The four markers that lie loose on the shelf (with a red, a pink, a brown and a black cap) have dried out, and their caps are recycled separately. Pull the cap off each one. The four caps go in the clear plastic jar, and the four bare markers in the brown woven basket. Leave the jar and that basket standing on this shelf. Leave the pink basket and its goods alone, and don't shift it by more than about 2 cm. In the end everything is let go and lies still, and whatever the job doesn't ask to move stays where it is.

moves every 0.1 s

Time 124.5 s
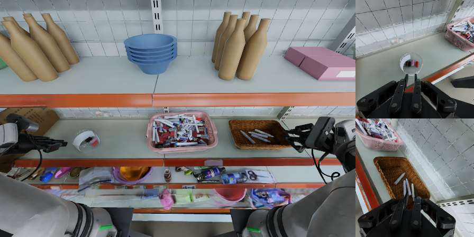C545 R628626346472560574555447564023e628534199 L369626334526580554590500456024e383536192

hold
hold
hold
hold
hold
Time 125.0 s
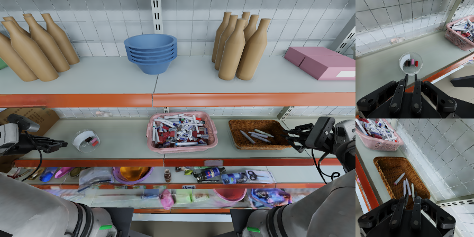C545 R628626346472560574555447564023e628534199 L369627334526580553590500455024e383535192

L499499501
L499499501
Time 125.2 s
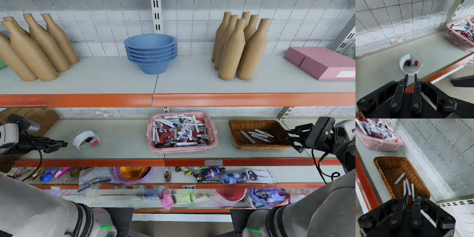C545 R628626346472560574555447564023e628534199 L369627334526580553590500455024e383535192

done
